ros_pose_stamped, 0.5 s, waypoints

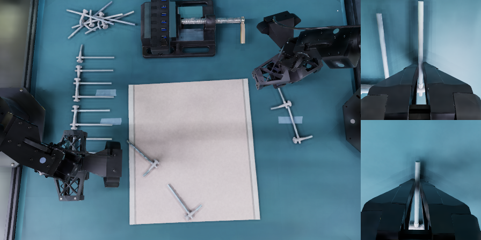R 114 -218 14, 0 0 -100, 29 -96 0, 3. L -103 264 16, 1 2 -100, -100 0 -1, 2. Camera -159 4 784, 22 3 -97, 0 -100 -3
right_pose: {position: {x: 0.1135, y: -0.2181, z: 0.0138}, orientation: {x: -0.989, y: -0.145, z: -0.002, w: 0.002}}
right_gripper: {position: 0.0029}
left_pose: {position: {x: -0.1027, y: 0.2638, z: 0.0161}, orientation: {x: -0.707, y: 0.707, z: 0.006, w: 0.011}}
left_gripper: {position: 0.0022}

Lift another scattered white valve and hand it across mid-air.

right_pose: {position: {x: 0.1104, y: -0.2166, z: 0.0452}, orientation: {x: -0.987, y: -0.162, z: -0.008, w: 0.011}}
right_gripper: {position: 0.0000}
left_pose: {position: {x: -0.1019, y: 0.2637, z: 0.0228}, orientation: {x: -0.707, y: 0.707, z: 0.003, w: 0.011}}
left_gripper: {position: 0.0207}
